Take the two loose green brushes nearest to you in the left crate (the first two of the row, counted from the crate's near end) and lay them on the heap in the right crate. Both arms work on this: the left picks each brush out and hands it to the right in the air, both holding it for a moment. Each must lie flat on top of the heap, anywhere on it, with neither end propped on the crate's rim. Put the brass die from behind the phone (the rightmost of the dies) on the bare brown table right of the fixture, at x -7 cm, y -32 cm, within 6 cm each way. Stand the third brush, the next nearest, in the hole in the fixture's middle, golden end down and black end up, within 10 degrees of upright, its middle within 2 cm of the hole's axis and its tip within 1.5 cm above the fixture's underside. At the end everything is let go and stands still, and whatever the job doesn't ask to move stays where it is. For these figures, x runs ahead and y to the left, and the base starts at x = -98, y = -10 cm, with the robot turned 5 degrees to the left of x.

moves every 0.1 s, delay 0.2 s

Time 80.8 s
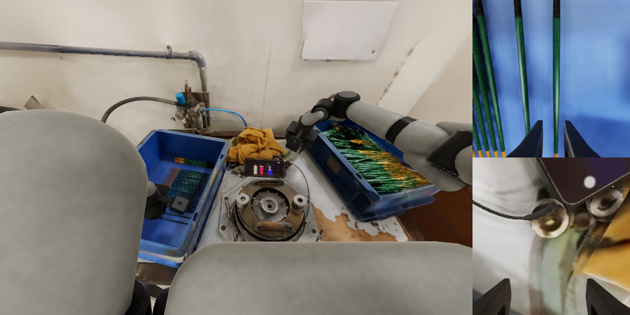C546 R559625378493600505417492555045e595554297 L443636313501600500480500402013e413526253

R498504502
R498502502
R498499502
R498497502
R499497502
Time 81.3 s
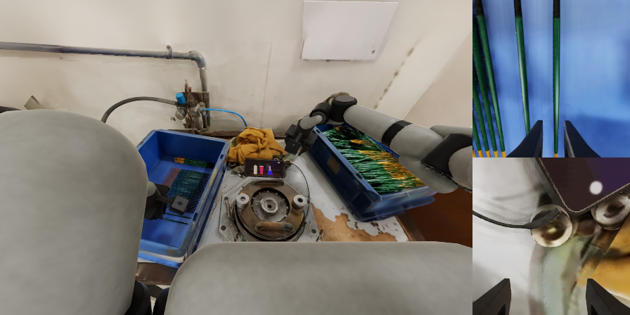C546 R559628378493600505417492555045e594555298 L443636313501600500480500402013e413526253

R499497502
R499497502
R499498501
R500498501
R500498501
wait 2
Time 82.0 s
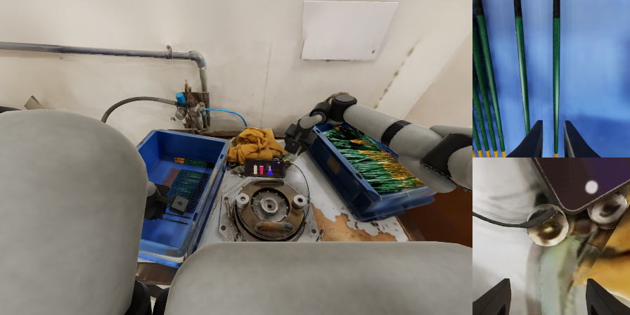C546 R559628379493600505417491555045e594556298 L443636313501600500480500402013e413526253

hold
R498511499499504498500
R495524497497508496500
R495529495496506497500 L500505500
R496529492496502498500 L499511499500499501500
R500521496 L499512499
R499514498 L502508499
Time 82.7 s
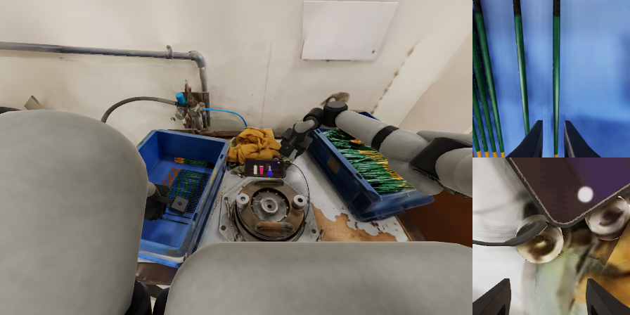C546 R558636379497600503421496561045e591559299 L442638313500600500481500402013e413527253

R496509497 L502506500
R496506495 L501506500
R497503496 L501504500
R499502497 L501503500
R501502498500500500477 L501503500500500499487
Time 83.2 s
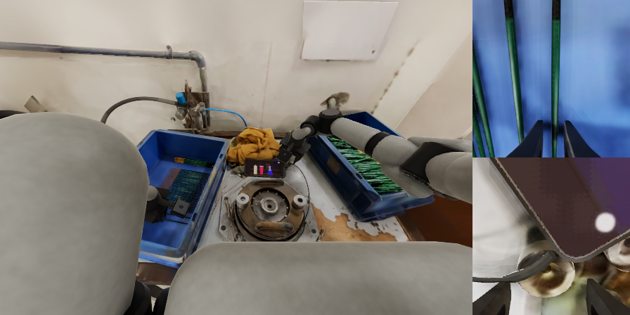C546 R556640378497600503421496561045e590561299 L442641313500600500481500402013e413529255

R501502498500500500477 L501503500500500499487
R501501498500500500488 L500503496
R501501498500500500491 L500503496
R501501499500500500491 L499503496
R501501499499500500491 L500503496
